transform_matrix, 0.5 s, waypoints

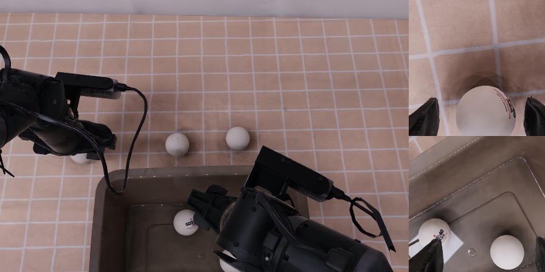R 220 -52 124, 24 1 -97, -41 -90 -11, 61. L 355 207 26, 8 -1 -100, -9 -100 0, 60. Camera 91 -8 709, 40 1 -92, 3 -100 0
right matrix: 0.879 -0.413 0.240 0.220 -0.428 -0.904 0.012 -0.052 0.212 -0.113 -0.971 0.124; gripper: 0.061
left matrix: 0.993 -0.085 0.078 0.355 -0.085 -0.996 -0.007 0.207 0.078 0.000 -0.997 0.026; gripper: 0.060

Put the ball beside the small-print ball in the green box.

right matrix: 0.926 -0.280 0.251 0.303 -0.288 -0.958 -0.007 -0.054 0.243 -0.066 -0.968 0.132; gripper: 0.062
left matrix: 0.993 -0.088 0.080 0.355 -0.088 -0.996 -0.007 0.207 0.080 0.000 -0.997 0.024; gripper: 0.042
